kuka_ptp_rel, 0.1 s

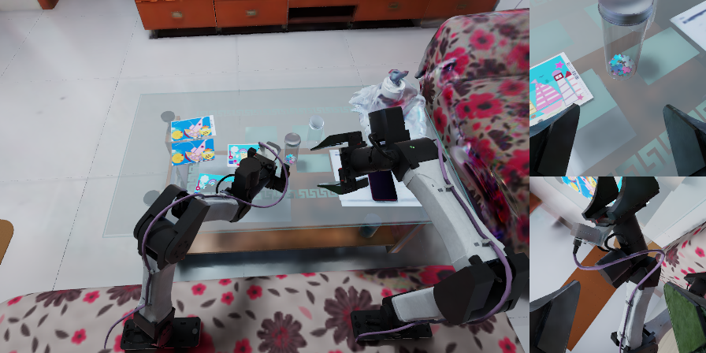R joints 11 83 83 -53 -27 91, 330 -124 259, 43 55 -72, -79 -15 -59, 87. L joints -35 119 63 42 0 -1, 462 -22 74, 80 -55 -24, -56 -83 2, 87. Camera -110 26 879, 56 -1 -83, -3 -100 -1

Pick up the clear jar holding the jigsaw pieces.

R: PTP_REL {A1 -0.06, A2 -0.14, A3 -0.23, A4 0.18, A5 -0.19, A6 0.11}
L: PTP_REL {A1 0.01, A2 -0.02, A3 0.07, A4 -0.04, A5 0.12, A6 0.06}
